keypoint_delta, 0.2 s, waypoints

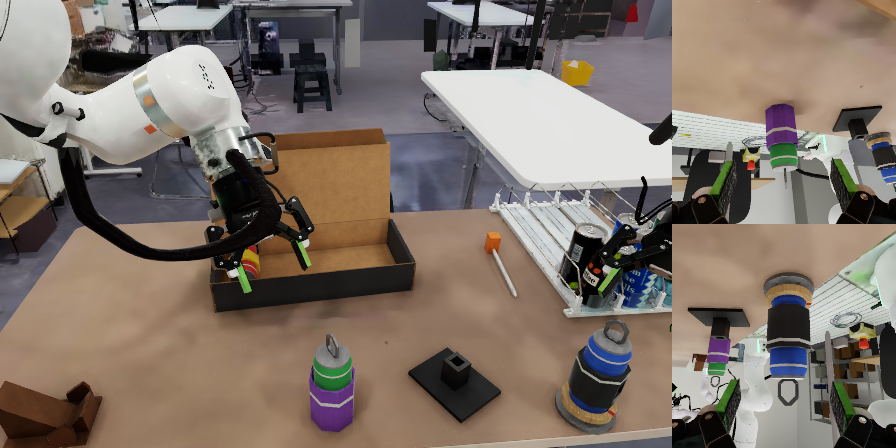R 390 416 470, -62 62 -48, 61 -1 -79, 84. L -81 419 538, 38 78 -50, 84 -7 54, 84. Camera 564, 0 52 86, 100 0 0

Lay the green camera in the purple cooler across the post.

R500500500503500497497500504 L504528488511479481523474478
